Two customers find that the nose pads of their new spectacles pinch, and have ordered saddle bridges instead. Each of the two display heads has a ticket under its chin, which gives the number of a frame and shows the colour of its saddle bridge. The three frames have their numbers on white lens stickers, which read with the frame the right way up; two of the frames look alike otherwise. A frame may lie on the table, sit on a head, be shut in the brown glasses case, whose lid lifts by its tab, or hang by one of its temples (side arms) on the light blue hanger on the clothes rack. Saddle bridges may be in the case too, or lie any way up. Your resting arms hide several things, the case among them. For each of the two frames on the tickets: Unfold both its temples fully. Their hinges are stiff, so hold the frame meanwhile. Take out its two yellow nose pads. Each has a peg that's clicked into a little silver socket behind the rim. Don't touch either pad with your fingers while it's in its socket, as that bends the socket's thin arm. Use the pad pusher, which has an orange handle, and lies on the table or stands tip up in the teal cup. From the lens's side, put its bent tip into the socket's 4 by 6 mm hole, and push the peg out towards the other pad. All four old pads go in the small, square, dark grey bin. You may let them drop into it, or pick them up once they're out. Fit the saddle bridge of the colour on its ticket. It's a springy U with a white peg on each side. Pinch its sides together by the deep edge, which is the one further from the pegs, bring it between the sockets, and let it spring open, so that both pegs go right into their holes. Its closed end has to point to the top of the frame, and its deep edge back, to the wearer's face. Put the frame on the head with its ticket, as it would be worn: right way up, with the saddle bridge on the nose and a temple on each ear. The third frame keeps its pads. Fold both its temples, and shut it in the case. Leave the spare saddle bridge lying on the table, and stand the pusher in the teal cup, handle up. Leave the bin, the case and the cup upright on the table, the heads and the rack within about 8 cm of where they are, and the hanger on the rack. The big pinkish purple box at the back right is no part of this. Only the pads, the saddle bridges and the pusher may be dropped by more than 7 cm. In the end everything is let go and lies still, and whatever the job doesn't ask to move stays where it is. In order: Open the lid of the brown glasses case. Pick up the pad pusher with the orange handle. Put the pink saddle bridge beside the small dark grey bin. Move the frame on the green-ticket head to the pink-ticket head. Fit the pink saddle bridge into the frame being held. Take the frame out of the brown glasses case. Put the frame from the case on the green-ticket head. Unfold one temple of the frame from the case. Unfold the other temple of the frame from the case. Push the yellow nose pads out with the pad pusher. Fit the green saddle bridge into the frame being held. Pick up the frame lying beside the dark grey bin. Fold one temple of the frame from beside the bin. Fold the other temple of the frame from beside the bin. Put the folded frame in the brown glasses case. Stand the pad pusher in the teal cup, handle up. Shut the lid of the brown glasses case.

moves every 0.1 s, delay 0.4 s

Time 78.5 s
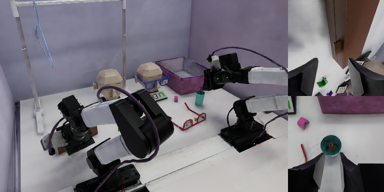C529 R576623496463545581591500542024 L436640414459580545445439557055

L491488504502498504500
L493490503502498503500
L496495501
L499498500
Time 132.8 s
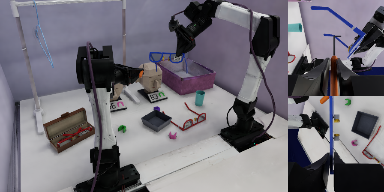C529 R530571469422557475534573559004 L495591471567497574496400499013

R494518497473511483496
R495519497473511482496
R496521497473511481496
R496522497474511481496
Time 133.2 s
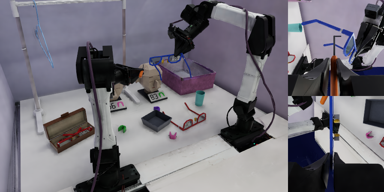C529 R528574468426560470550579536004 L495591471567497574496400499013

R497522497474511481496
R497522496474511480496 L501502498505503506490
R498524496473511480496 L501504497510505512490
R498525495472511479496 L502506495515508518490
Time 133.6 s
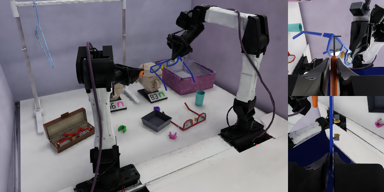C529 R527579468432563464564576512004 L495591471567497574496400499013

R498526495472511479496 L502507495517510521490
R498524495472511479496 L500508495518511522490
R498523494471511479496 L500511495518511522490
R498522494471511480496 L500513494517511522490
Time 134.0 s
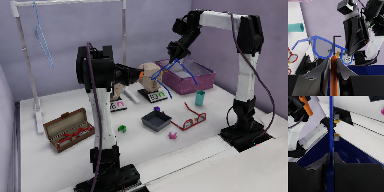C529 R525584468437565458575566491004 L496591470570497571502400493013

R498521493470511480496 L501514494517512522490
R498520493470511480496 L500514493517512523490
R497518492469511480496 L500512493517512523490
R497517492469512481496 L500512491517512523490
